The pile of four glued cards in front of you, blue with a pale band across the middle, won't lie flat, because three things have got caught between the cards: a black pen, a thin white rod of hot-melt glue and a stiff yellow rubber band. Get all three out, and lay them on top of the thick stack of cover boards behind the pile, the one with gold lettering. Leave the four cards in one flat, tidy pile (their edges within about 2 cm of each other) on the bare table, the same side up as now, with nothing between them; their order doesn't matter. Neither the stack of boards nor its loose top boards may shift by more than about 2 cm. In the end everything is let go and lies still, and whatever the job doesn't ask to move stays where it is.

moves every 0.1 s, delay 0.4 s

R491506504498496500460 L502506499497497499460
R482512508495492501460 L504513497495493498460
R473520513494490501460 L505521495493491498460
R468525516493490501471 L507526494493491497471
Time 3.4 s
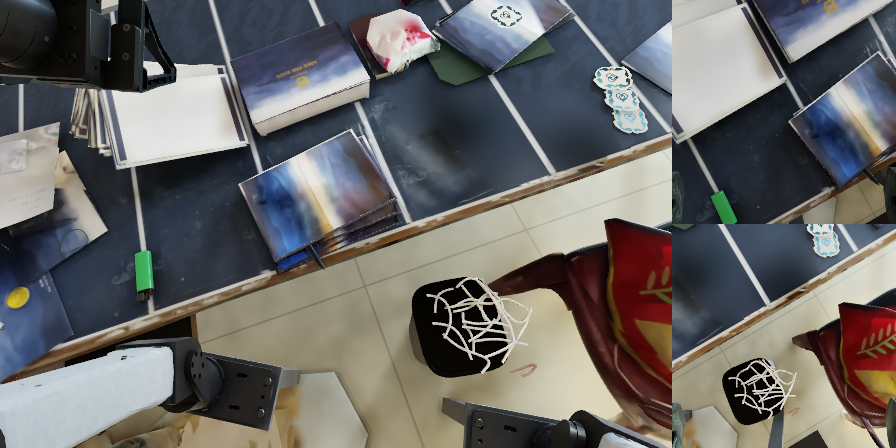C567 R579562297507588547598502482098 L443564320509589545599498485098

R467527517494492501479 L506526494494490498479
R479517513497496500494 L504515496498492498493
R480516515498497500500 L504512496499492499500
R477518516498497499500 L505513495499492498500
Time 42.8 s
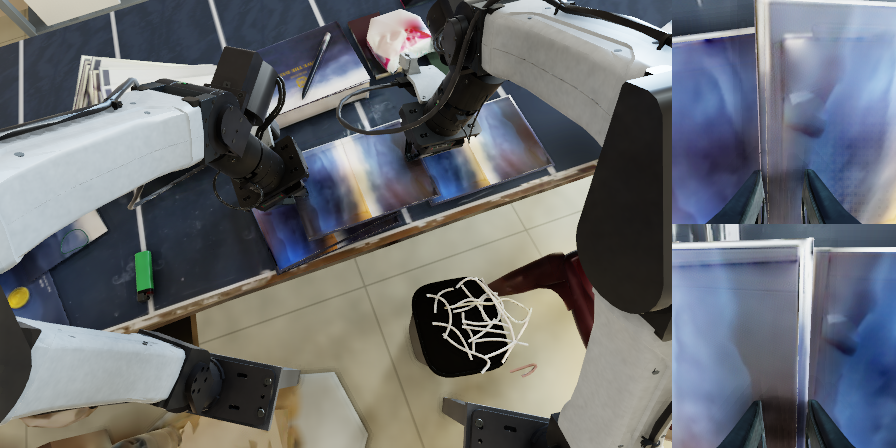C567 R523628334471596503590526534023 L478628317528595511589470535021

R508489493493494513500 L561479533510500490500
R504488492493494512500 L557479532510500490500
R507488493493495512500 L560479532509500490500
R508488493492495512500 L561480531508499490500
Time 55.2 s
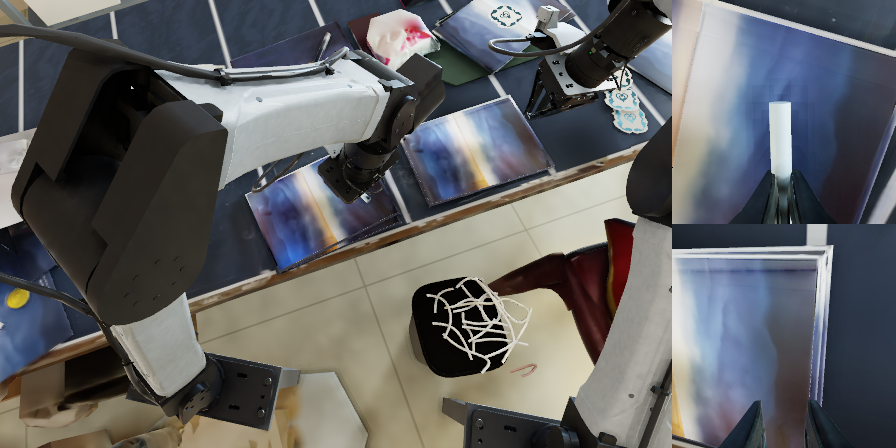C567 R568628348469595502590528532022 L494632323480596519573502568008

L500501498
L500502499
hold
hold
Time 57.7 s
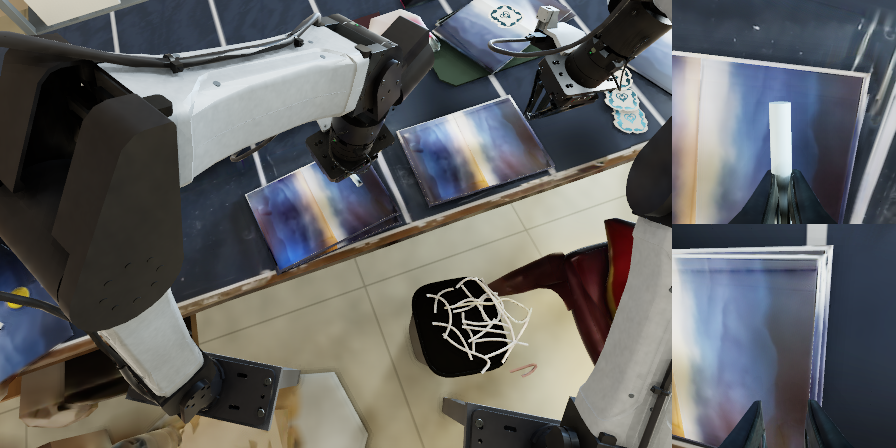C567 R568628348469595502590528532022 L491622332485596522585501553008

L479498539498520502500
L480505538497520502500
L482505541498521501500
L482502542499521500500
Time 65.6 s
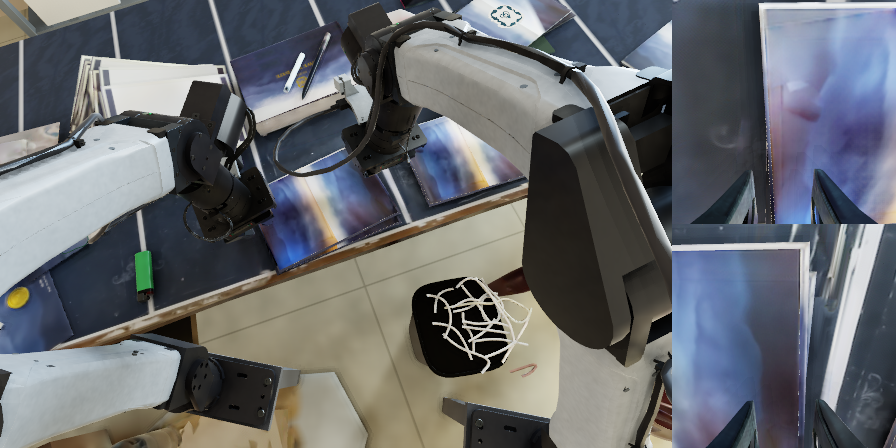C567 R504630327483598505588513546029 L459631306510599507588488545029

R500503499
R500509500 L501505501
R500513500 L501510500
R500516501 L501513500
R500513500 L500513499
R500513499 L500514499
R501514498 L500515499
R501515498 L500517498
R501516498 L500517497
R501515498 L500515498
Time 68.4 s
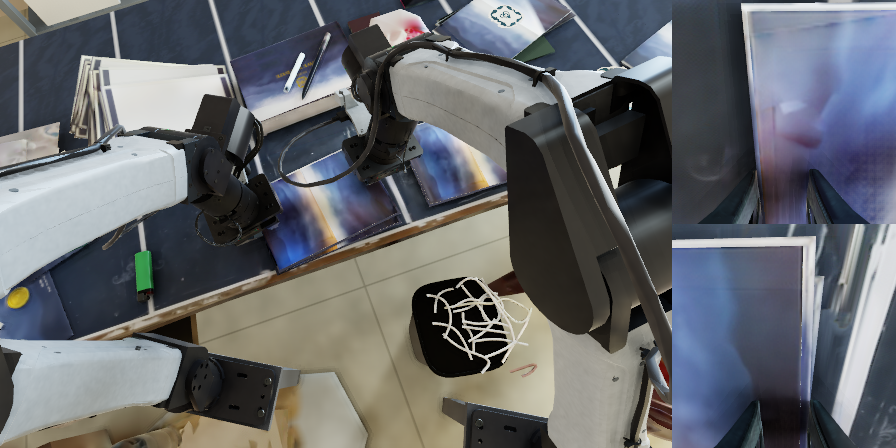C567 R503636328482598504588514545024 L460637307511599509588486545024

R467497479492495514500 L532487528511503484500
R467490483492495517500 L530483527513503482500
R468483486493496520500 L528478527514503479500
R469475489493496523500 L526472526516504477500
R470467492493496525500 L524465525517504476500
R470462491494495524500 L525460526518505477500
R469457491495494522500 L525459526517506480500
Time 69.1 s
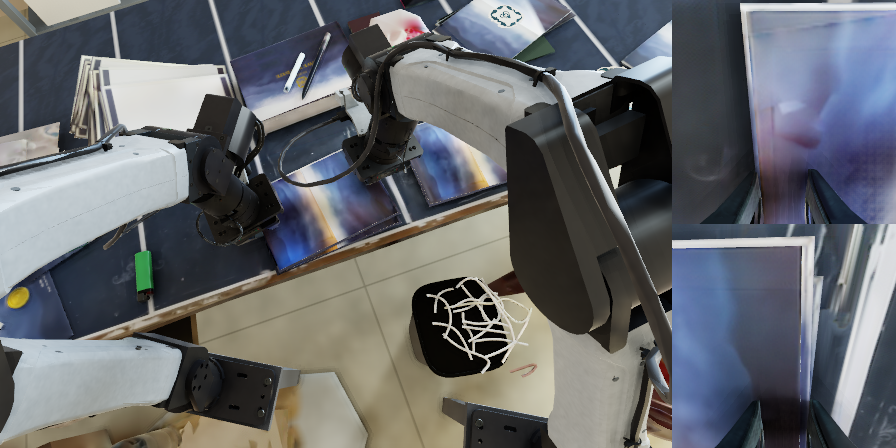C567 R503636328481598504588515545023 L460637307512599509588485545024

R474459487495492519500 L529464524513504483500
R479460484494491517500 L533466523510502485500
R492464487495492516500 L545466531510502485500
R504465492496494515500 L557464538511502485500
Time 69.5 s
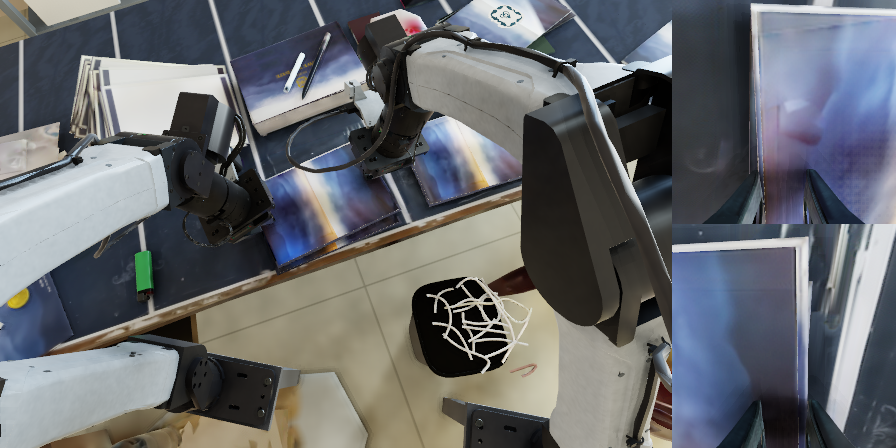C567 R504634329473596502587524542023 L461632309521596516585474545022

R506467493496494514500 L559466541512502485500
R508468495497495514500 L561471542512502486500
R508469496497494514500 L562473542512503487500
R504472496497495514500 L558475542512503487500
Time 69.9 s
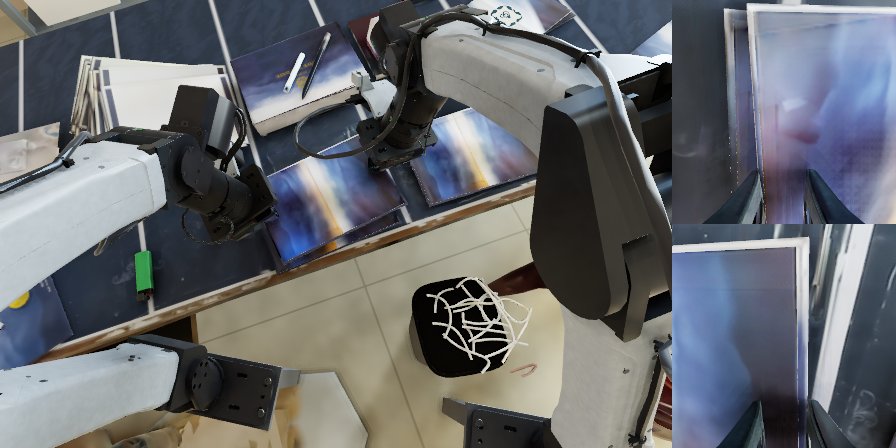C567 R509632330471596499586526543023 L466629309523596515585472545022

R507474496497496514500 L560474543512503487500
R508479496496496514500 L561475542512503488500
R505482493495496513500 L558475539511503488500
R508484494494496513500 L560476539511503488500
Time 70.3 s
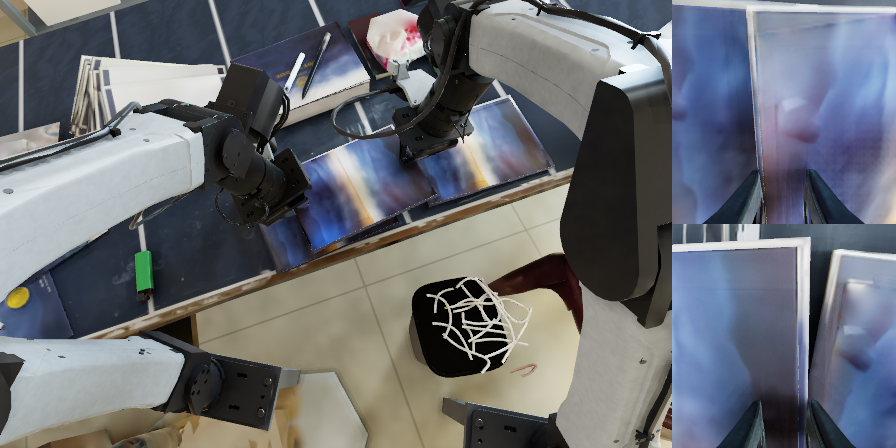C567 R521630333472596499587526541023 L478629313525596513586472543022

R509488494493496513500 L560476538510503489500
R505490492492497513500 L557477536510503489500
R508491491491497513500 L559477535509504489500
R509490492491497513500 L560478534509503489500
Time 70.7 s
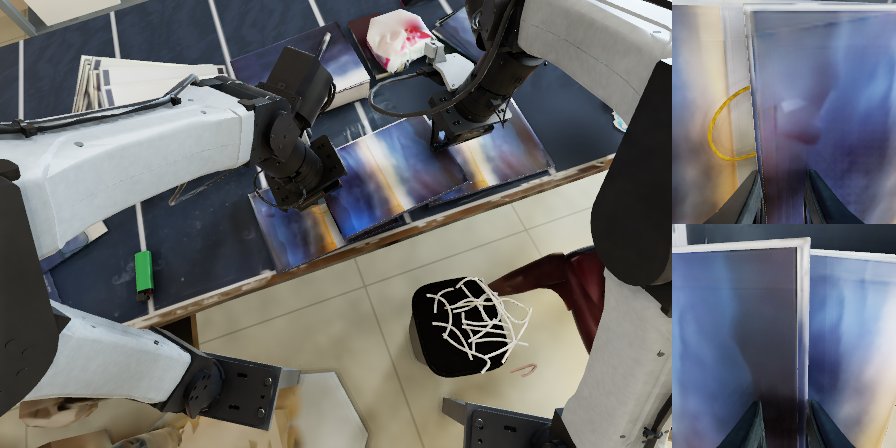C567 R533627337471596501588526540023 L489629318525596512587472541022

R505490492492497512500 L556478532508503489500
R508491492493498512500 L557480531508503490500
R509492493493498511500 L555481529507503491500
R508492495493498511500 L553482528507503491500
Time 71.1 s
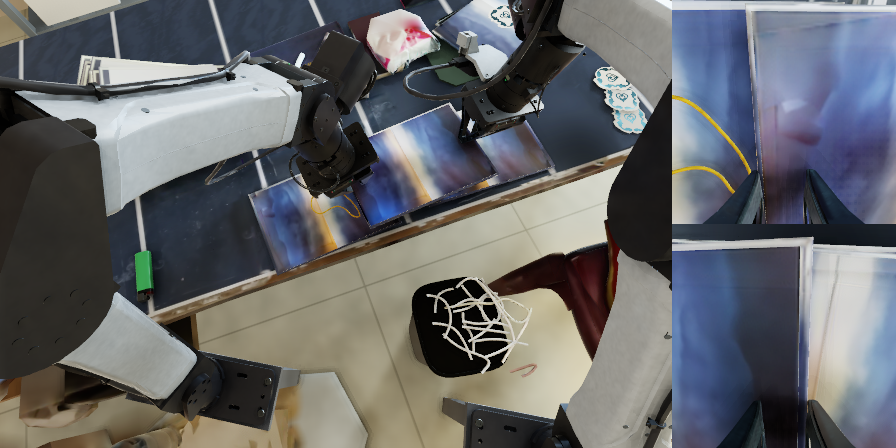C567 R544628341471596500589526538023 L500629323525596511588473538022

R507495496494498511500 L552484527507503491500
R503497494494498510500 L547486523506503491500
R500497494495498510500 L542487522506503492500
R496496494495498510500 L539487520506503491500
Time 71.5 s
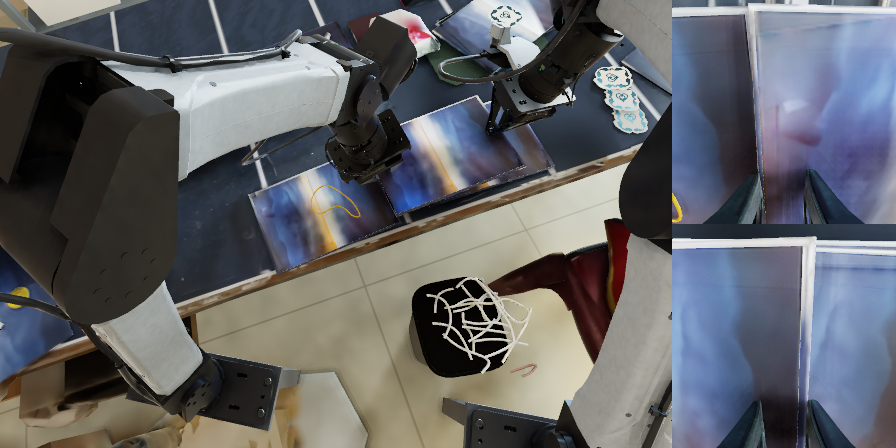C567 R556628344471596501590527535023 L511630328524596510589473536022

R493495494495498509500 L535486519506502491500
R489493492495498509500 L531485517506502491500
R488493493496499509500 L529485515506502491500
R488493492496499509500 L527485514506502492500
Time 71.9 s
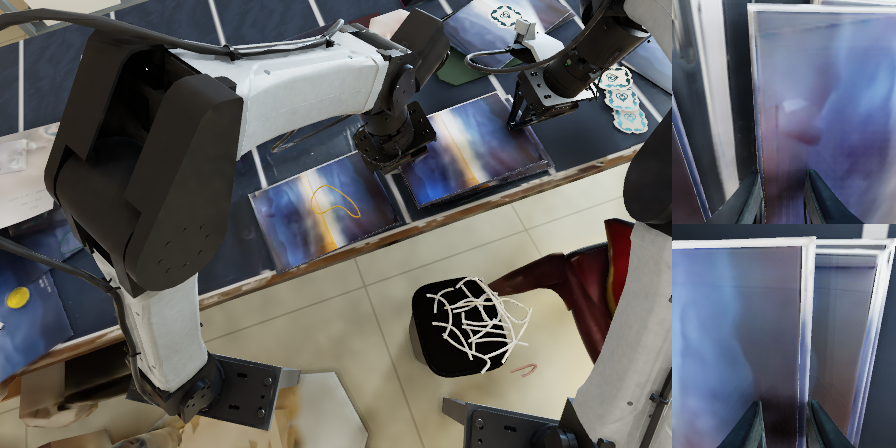C567 R563631346471596501590527534022 L518632331524597510590474535022

R488493494497499508500 L527485514506502492500
R489494495497500508500 L527486515506502492500
R489495496497500508500 L526486514505503492500
R490495497498500508500 L526486514505503492500
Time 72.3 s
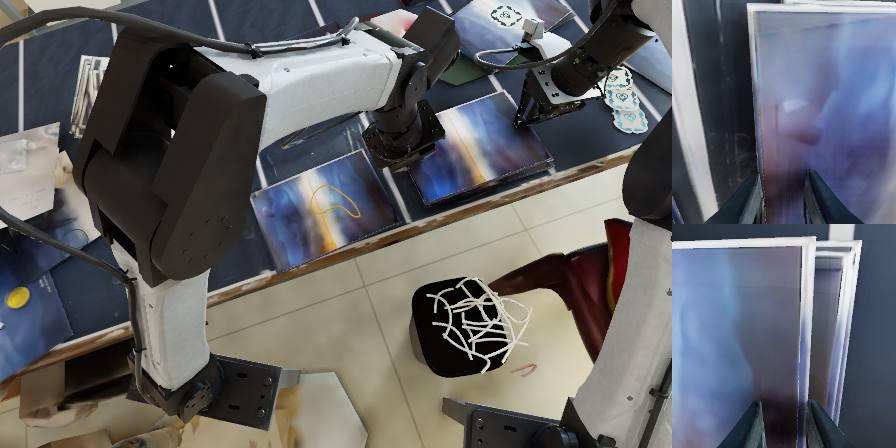C567 R565631347471596501590527533022 L520633332524597510590474534022

R488494495497499508500 L525485513505502492500
R486493494497499508500 L523485511505502492500
R485492494497499508500 L522484511505502492500
R484492493497499508500 L521484511505502492500
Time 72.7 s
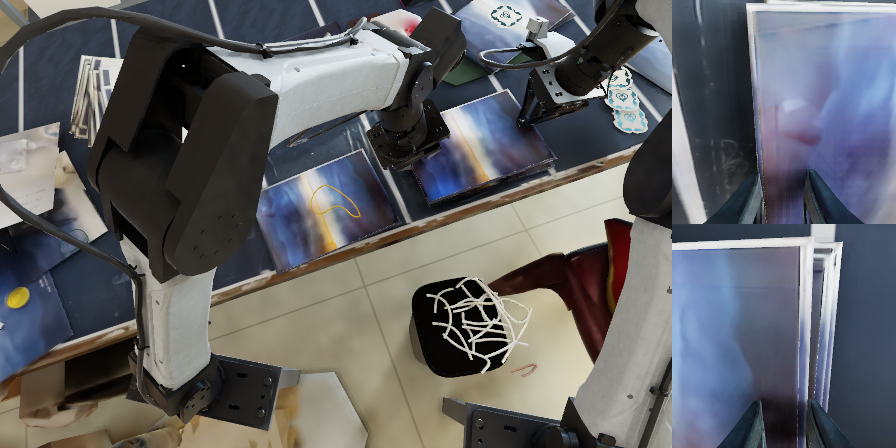C567 R567632349471596501591527533022 L522633333524597510591474534022

R484492493497499508500 L520484511505502492500
R484492493497499508500 L520484511505502492500
R484492492497499508500 L520486511505502492500
R484494491496499508500 L519488510505502492500
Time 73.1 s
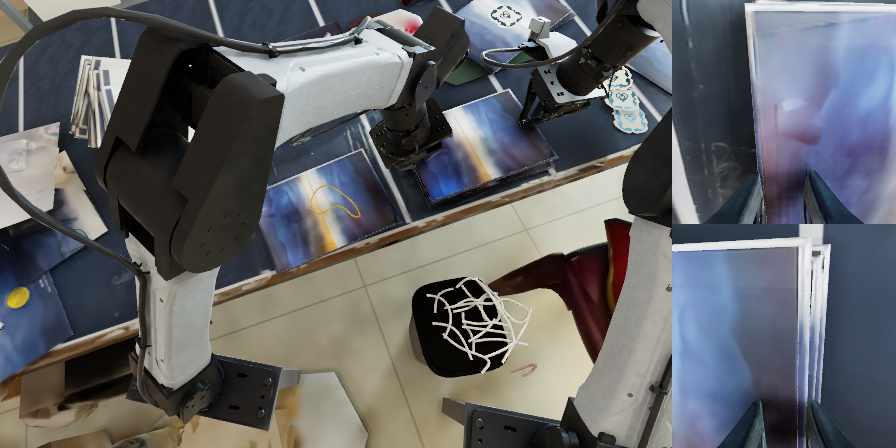C567 R568633349471596501591527532022 L522633334524597510591474534022

R483496490496498508500 L517490508504502492500
R482496490496498508500 L516491507504502493500
R482497491496498508500 L517491507504502493500
R482497491496499508500 L517491507504502493500
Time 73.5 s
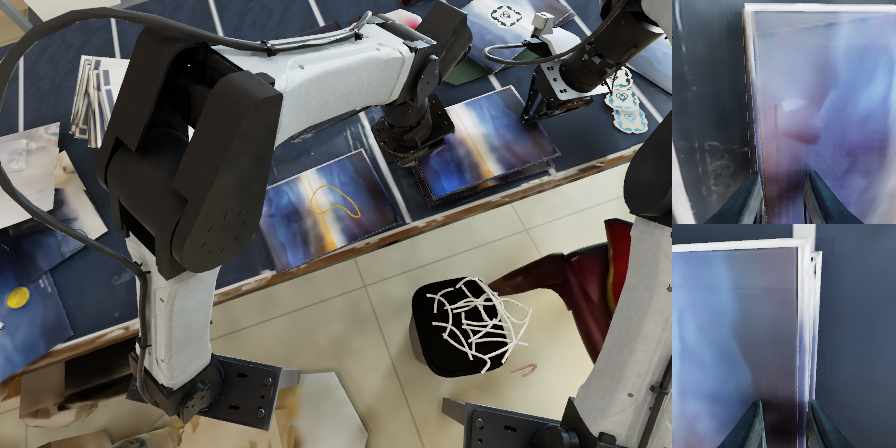C567 R569631349471596503591526532022 L523632334524596511590473533022

R481501491496499508500 L516495507504502493500
R480505491496499508500 L515499506504502493500
R480508490496499508500 L515502505504502493500
R479510491496499508500 L515505505504502493500
R483507493497499506500 L511507503503501494500
R487505497499499504500 L507508502502501496500
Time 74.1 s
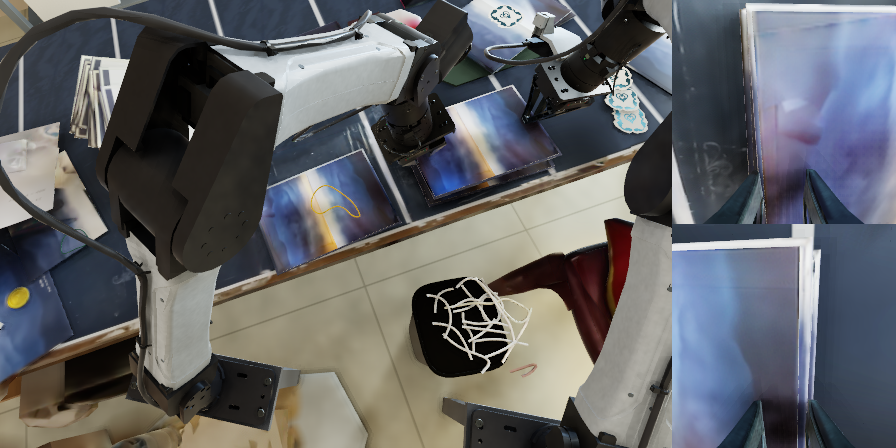C567 R569631349471596503591526532022 L523632334524596511590473533022

R498504502501500500500 L494511495499500502500
R508505508504500496500 L481514488496500508500
R511504509504500494500 L477514486495499509500
R519504513506501492500 L468516481493499513500
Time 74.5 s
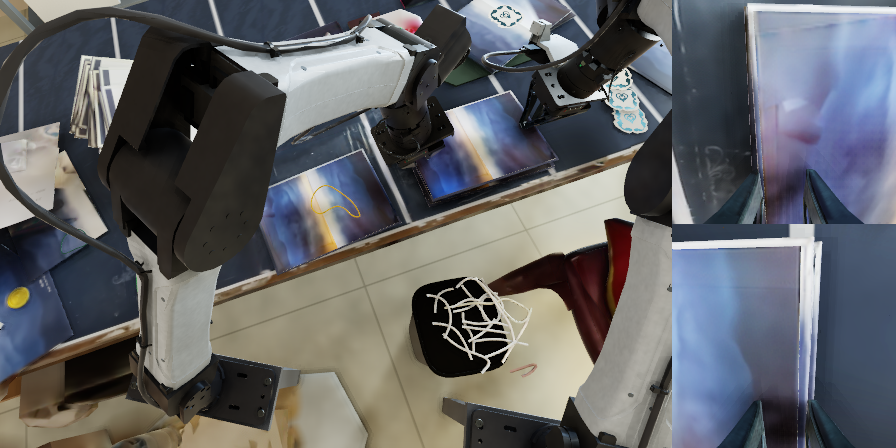C567 R568634349471596502591527532022 L523633334524596511590473533022

R527504516507501489500 L459518477491498516500
R525501514506501490500 L462512480492498513500
R521497511504501492500 L469506484494499510500
R511490506502500496500 L481494491497499505500
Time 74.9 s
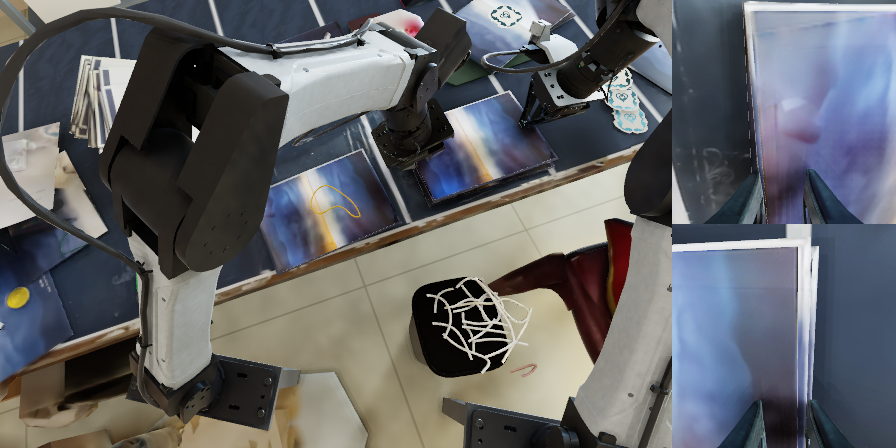C567 R569634349471596503591526533022 L523634334524597510591474533022

R503484500500500499500 L491484496500500501500
R498481495498499502500 L497475500501501498500
R495480493498500504500 L503467504503501495500
R498485496 L494470500503509498500
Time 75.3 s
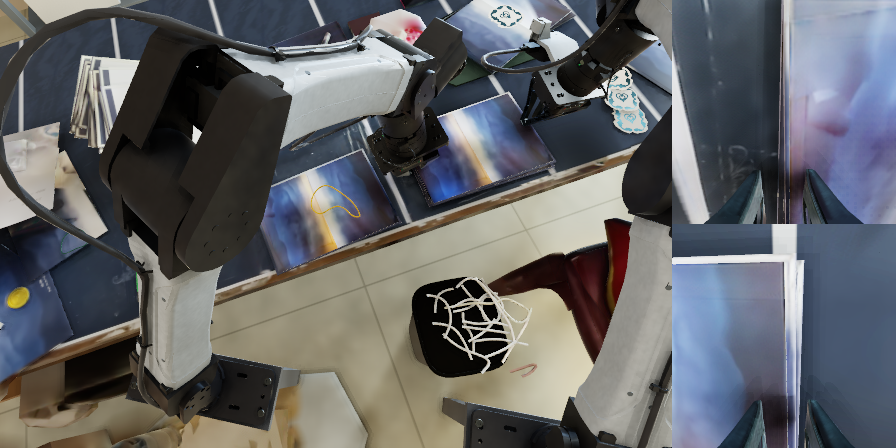C567 R570634351473596505591524533022 L521636332521597508591478534022

R501493498 L483478493502517502500
R505495502 L470487485500523507500
R507496505503500497500 L462493480499527510500
R508496506503500496500 L454496477499528511500
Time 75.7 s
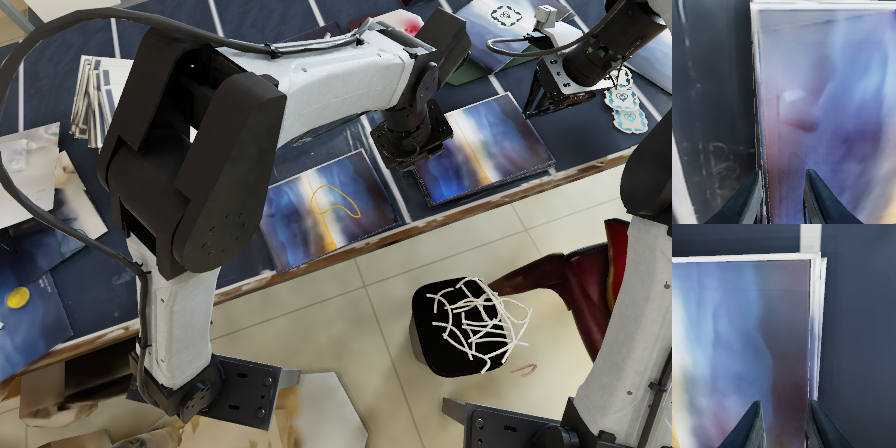C567 R567629349468595501590530533022 L524631334526596511591472532022

R508497507504500496500 L449498475499528512500
R508498506503500496500 L449498474498529512500
R507500504502500496500 L451498475499530512500
R507500503502500497500 L451498475499530512500
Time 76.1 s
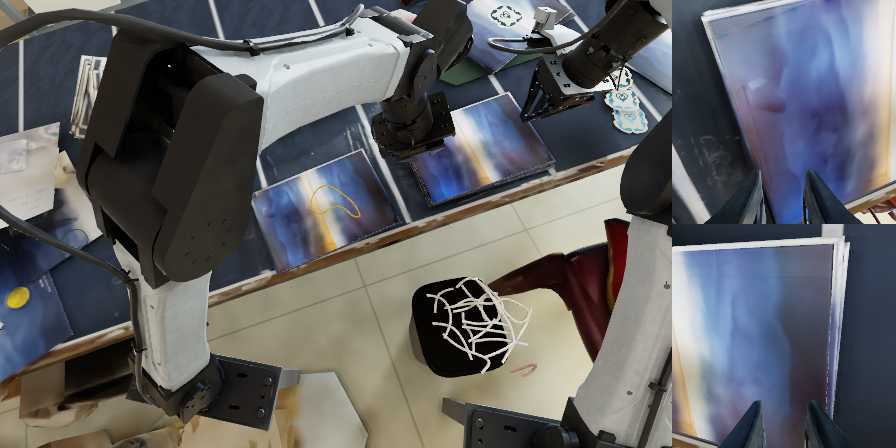C567 R566628348467594500589532532022 L522628333527596510596472508022

R506499503502500497500 L450499474498530512500
R504499502 L450498474498530512500
R503499501 L450498475499530512500
R502498500 L449498473499530513500
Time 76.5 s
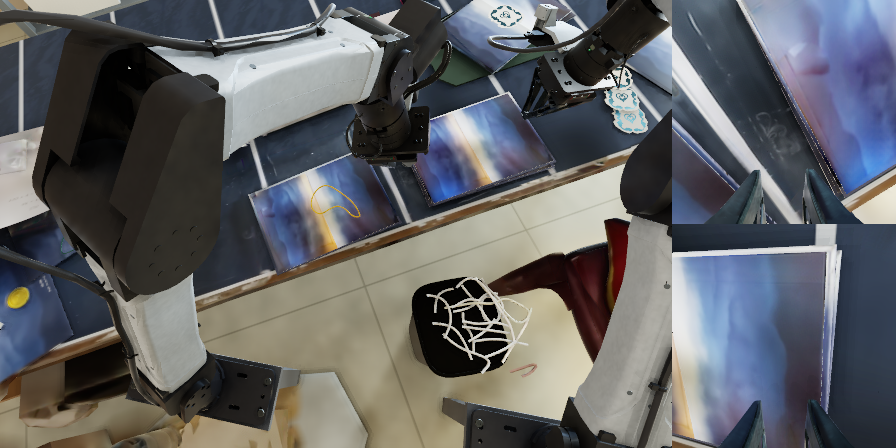C567 R567628349468595501590530533022 L513628328523597506596479480022

R501498499 L449498473499530513500
R500498499 L450499475499529513500
R499498499 L453500476498526512500
R499498499 L457501478497522511500
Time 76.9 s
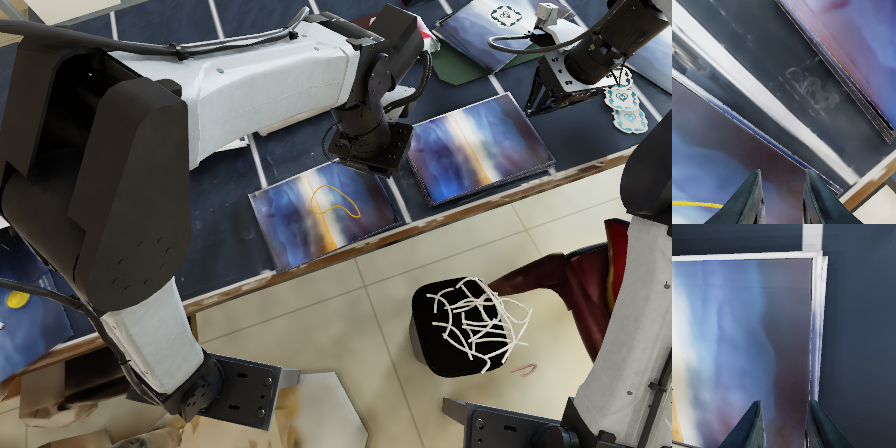C567 R568628350470595502590527533022 L505627324518598503587485454022

R499498499 L461502479497519511500
R500498499 L464502480497516510500
R499498499 L466502480497514510500
R500498499 L467502481497513509500
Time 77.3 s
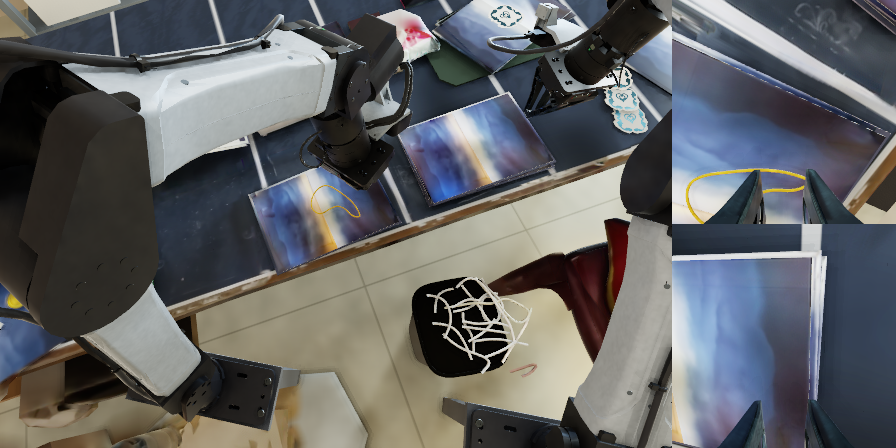C567 R568628350470595502590527533022 L498627321513599503573492433022

R499497500 L469502482496511509500
R500497501 L471503484497516509500
R500496501 L473505485497520510500
R500496501 L474504485497516510500
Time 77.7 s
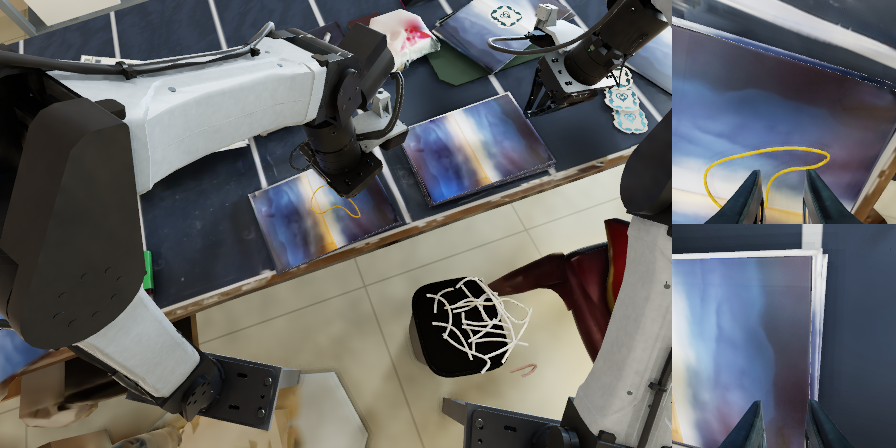C567 R568629349470595501590528533022 L494628319509600503563496422022

R500496501 L476503485497511509500
R500497501 L478502485496506507500
L479502485495503507500
L479502485495501506500
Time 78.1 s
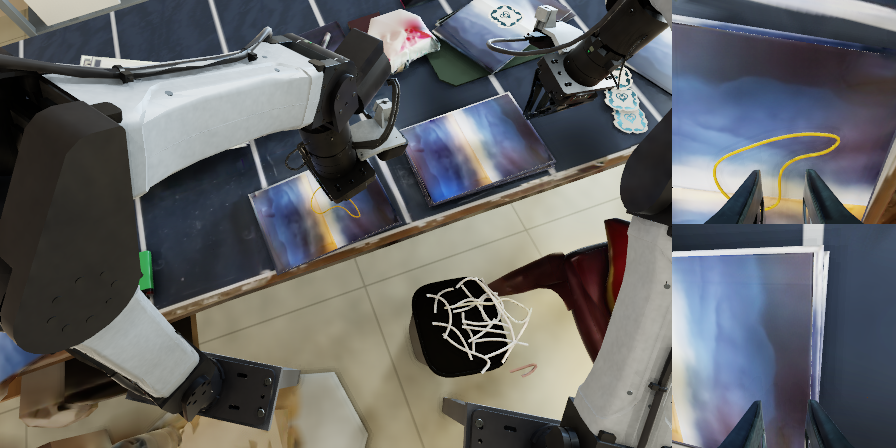C567 R568628349470595501590528533022 L492629319506600503550500413022

L480502485495501506500
L482501485495500506500
L486498490497500504500
L491497495
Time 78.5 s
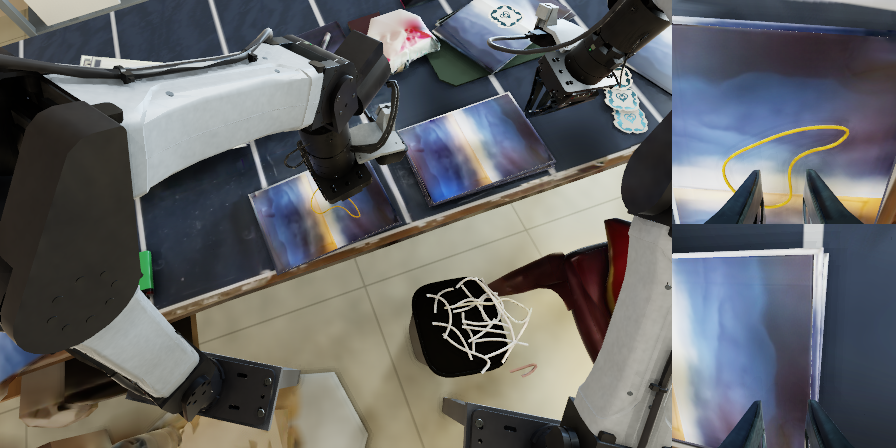C567 R568628349470595502590528533022 L491629318505600504546501411022

L495499497
L498500499
hold
hold
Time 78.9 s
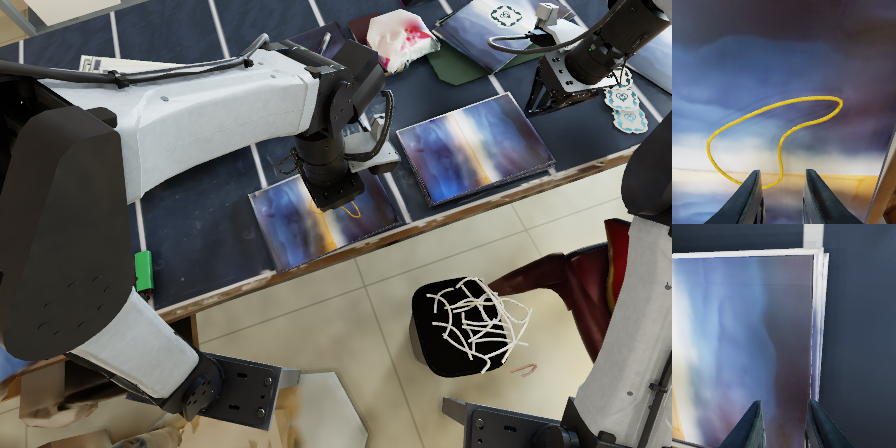C567 R568628349470595502590528533022 L487629315500600500545500411022

hold
hold
hold
L500510501
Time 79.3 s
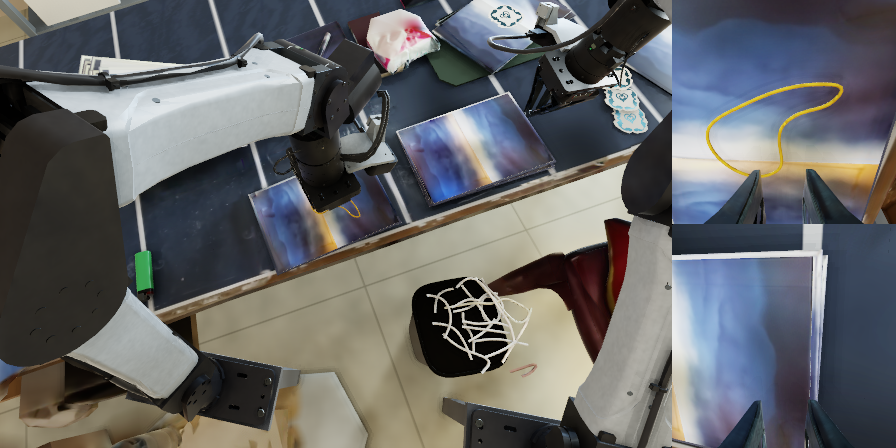C567 R568627350470595502590527533022 L486629315500600500545500411022

L499518502
L500523503
L501525505
L503524506
L503522505
L504516505
L503511505
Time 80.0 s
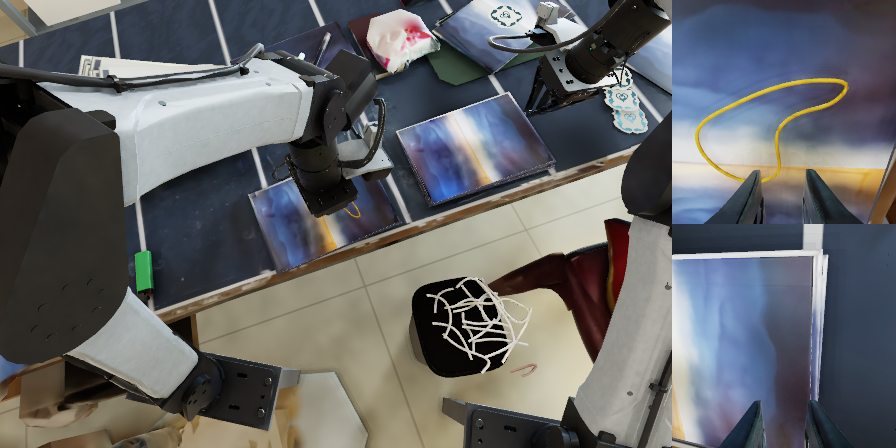C567 R568627350470595502590527533022 L485633314500600499546500411022

L503508504
L502507503
L501507502499500500495
L501507502499500500495
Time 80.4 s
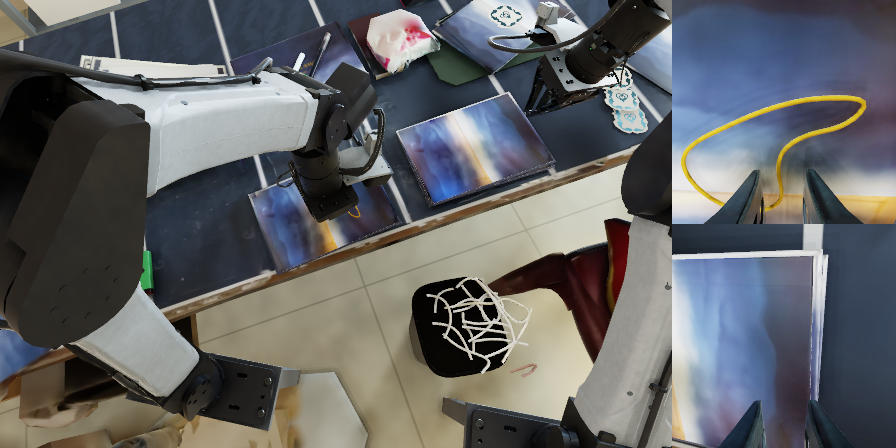C567 R568627350470595502590527533022 L486637314500600500546500411022

L501506502499500500490
L501505502500500500491
L501505502500500501493
L501505501500500501495
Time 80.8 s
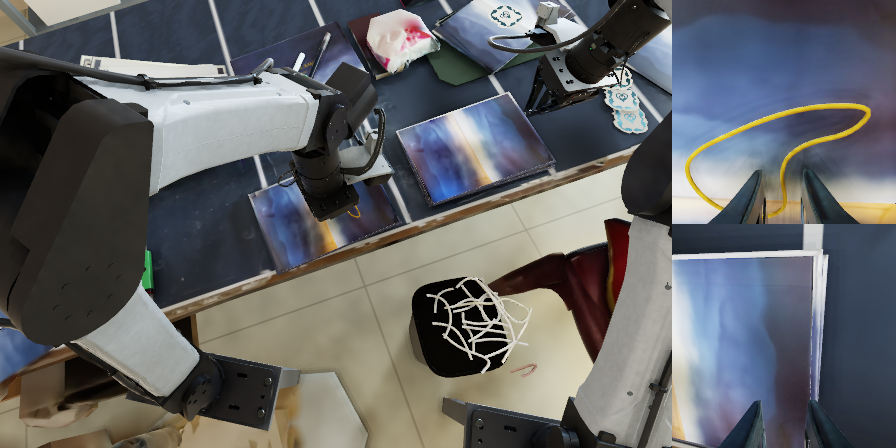C567 R568627350470595502590527533022 L486637315500600500546500411018

L500505500499500501495
L500504498
L500504498
L499504498
